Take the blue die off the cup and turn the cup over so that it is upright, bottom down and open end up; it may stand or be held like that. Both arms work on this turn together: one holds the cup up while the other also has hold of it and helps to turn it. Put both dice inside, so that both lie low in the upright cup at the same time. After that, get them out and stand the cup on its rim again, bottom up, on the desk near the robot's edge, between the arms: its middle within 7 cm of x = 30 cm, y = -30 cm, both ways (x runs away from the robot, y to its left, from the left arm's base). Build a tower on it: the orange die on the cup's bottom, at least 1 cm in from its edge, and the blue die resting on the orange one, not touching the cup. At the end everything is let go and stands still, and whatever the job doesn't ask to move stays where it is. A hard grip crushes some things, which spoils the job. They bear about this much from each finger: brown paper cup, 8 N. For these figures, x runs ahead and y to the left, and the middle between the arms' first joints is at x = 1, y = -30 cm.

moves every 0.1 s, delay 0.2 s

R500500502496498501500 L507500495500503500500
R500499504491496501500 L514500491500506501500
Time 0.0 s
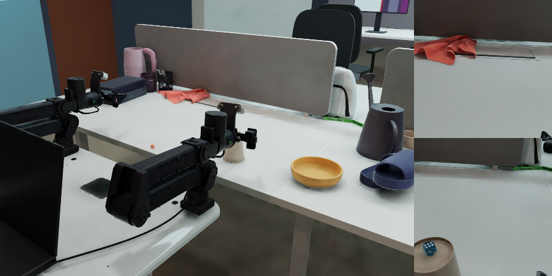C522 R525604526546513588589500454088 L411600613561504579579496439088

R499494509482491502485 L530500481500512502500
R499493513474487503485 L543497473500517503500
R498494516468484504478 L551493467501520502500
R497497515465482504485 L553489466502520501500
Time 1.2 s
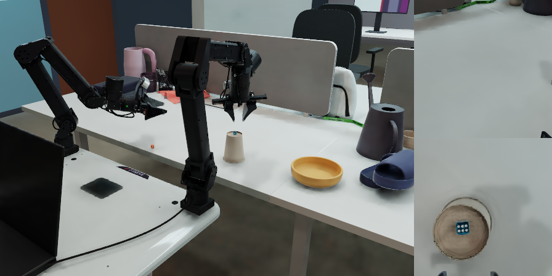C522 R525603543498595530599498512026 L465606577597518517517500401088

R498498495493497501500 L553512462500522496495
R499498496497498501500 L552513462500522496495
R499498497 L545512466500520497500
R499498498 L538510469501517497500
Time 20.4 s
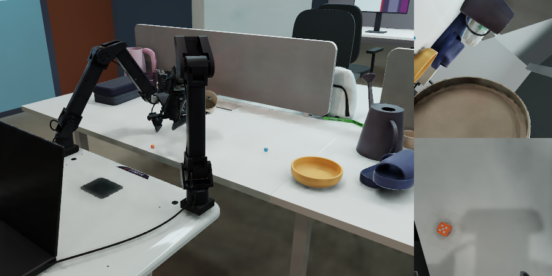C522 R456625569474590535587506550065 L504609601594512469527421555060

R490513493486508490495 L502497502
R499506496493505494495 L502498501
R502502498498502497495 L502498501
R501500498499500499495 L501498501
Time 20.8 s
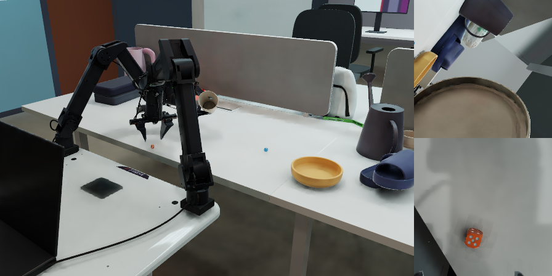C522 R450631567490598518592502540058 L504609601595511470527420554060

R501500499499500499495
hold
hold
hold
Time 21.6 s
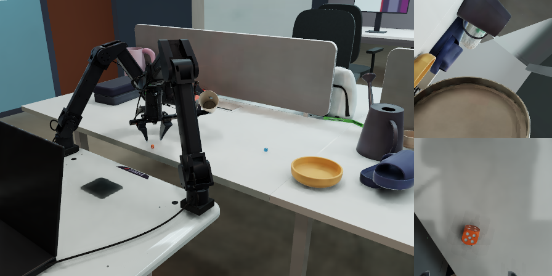C522 R450631567492598516592501539052 L504608601595511471526420554060

R498503502500504500495
R497507504501509500485
R496510507501514500487
R495515509501516500484
R495518510501517500486
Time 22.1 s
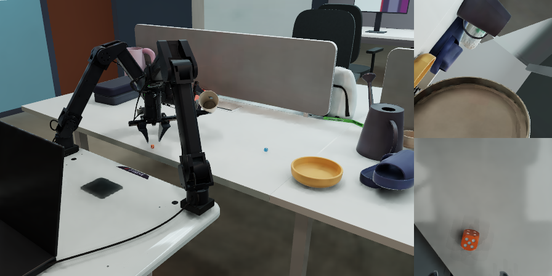C522 R450633568494598517595501530036 L504608601595511471526420554060

R497516509501511501491
R498513507501505501500
R499508505
R500506503
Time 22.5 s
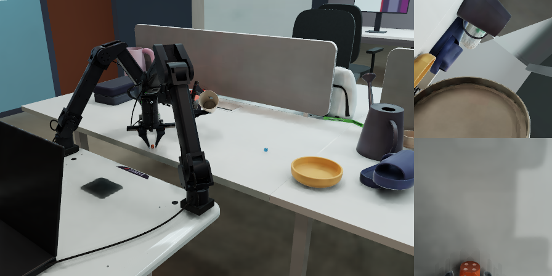C522 R448640570497598517599501516023 L504608601595511471526420554060

R500505503
R500505503
R501505502501501500492
R501505502501501500492
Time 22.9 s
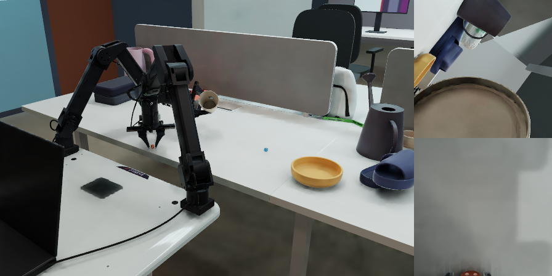C522 R448640571496598518599501516023 L504608601595511471526420554060

R501505501500500500487
R501505499499500500490
R501504498499500500495
R501504498
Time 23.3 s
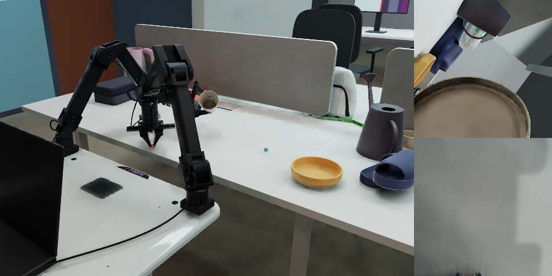C522 R448640572496598519599501516011 L504608601595511471526420554060

R501504498
R501497498
R501491498
R504481497
R506471499502501500490
R523462498507503501490
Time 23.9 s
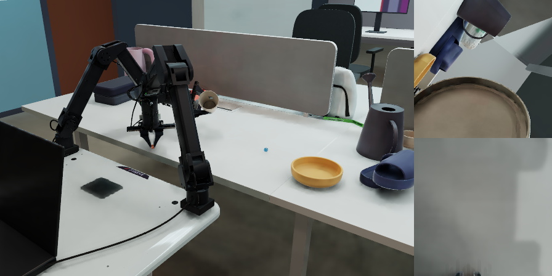C522 R449639571497598517599500516010 L504608601595511471526420554060

R539459496512505501490
R552459497515506500490
R555459500517506500490
R554458507518506500490
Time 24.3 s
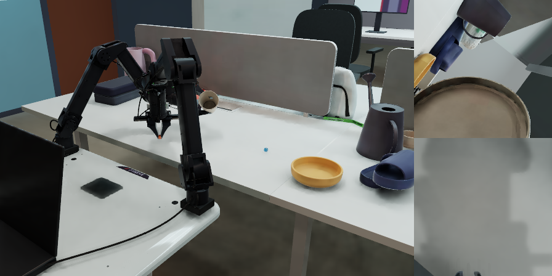C522 R462625568497596528600500509010 L504608601595511471526420554060

R554457514519506500490
R553458522519506500490
R551458528518505501490
R542462529516504501490
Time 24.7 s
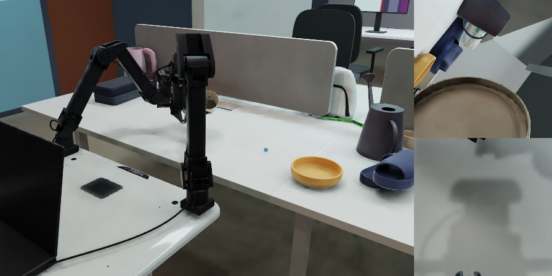C522 R483611572501588548600500499010 L504608601595511471526420554060

R535463528515503500490
R522472520511501500490
R514480514508500500490
R505488508505499500490
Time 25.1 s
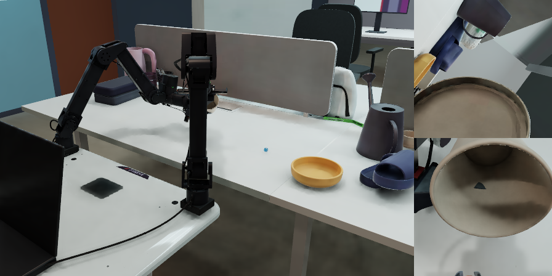C522 R499600581504579561600501492010 L504608601595511471526420554060

R501491505504499500490
R499492504503499500490
R500492503
R500492503
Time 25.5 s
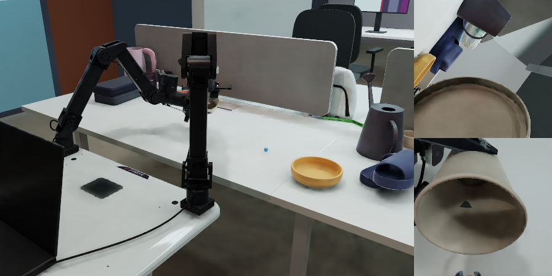C522 R500599582504578562600501492010 L504608601595511471526420554060

R499492503
R500494502
R500496502
R500496501
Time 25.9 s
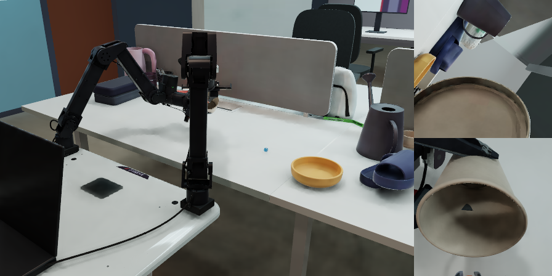C522 R500598583504578563600501493010 L504608601595511471526420554060

R500497501
hold
hold
hold
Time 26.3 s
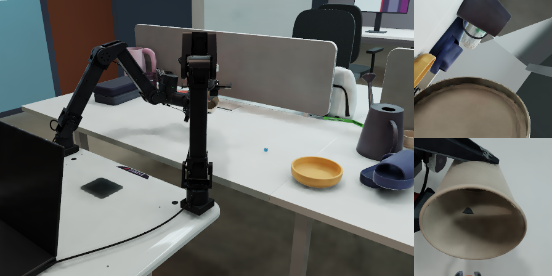C522 R500597583504577564600501493011 L504608601595511471526420554060

R500502503
R501504506
R502509514
R502515520
R502516521500499500490
R502513520
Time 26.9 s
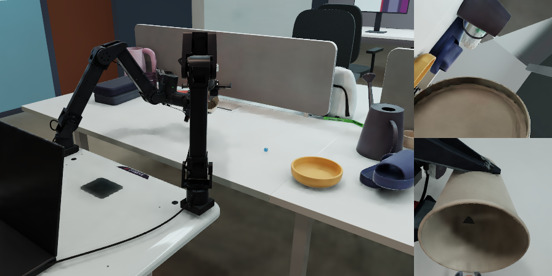C522 R500599588503577564600501493011 L504608601595511471526420554060

R501508515
R500507510
R500505504500499500514
R500504502499499500510
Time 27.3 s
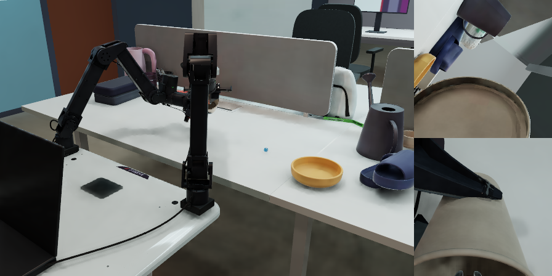C522 R501603593503576565600501493011 L504608601595511471526420554060

R500503500499500500507
R500504499
R500504499
R501504499
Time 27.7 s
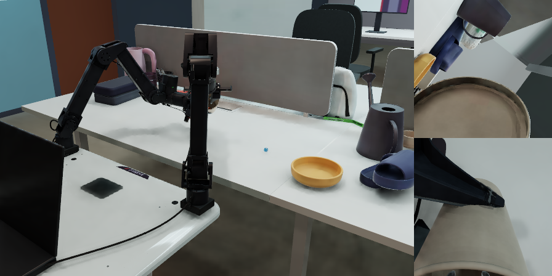C522 R501603594503576565600501494020 L504608601595511471526420554060

R500500493
R500495486
R500487476
R500482470
